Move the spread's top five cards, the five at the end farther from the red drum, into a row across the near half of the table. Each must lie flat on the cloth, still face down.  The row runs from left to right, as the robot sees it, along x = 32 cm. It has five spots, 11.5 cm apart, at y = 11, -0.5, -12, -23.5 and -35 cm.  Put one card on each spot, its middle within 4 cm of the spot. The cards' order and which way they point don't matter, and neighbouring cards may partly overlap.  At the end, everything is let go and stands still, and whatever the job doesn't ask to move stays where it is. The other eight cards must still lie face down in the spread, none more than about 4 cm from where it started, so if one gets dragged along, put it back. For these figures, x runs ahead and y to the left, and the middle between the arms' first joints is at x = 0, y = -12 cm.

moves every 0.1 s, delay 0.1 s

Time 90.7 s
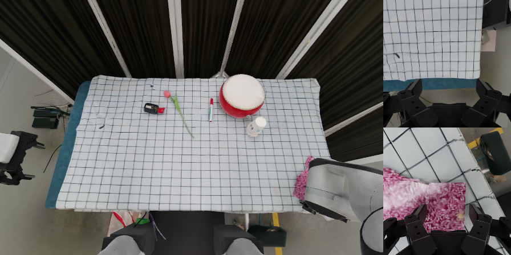C568 R635717252508599514451516414066e580561225 L378642278501600499496499400085e426554171

R500503502
R501503502
R501503501
R501503501
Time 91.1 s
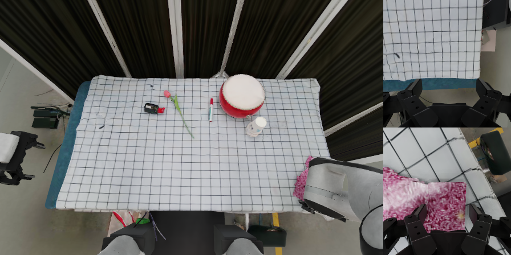C568 R634718252508599514451516414066e581562225 L378642278501600499496499400085e426554171

R500500500
hold
hold
hold
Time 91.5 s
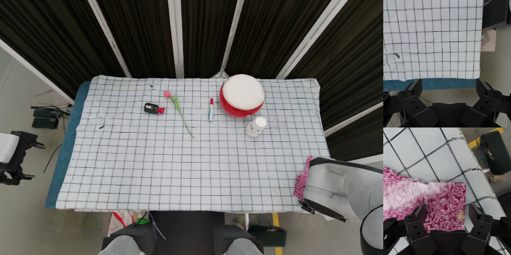C568 R634718252508599514451516414066e581562225 L378642278501600499496499400085e426554171

hold
hold
R500502500
R500502500
